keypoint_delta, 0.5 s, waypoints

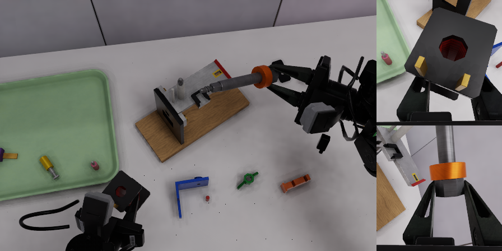R 149 688 358, -91 3 40, 22 -81 55, 31. L -112 791 166, 28 40 87, 96 -8 -28, 34. Camera 912, 0 93 36, 100 0 0

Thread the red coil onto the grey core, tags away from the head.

R435511451508448524500499490 L474448515481443523548443505
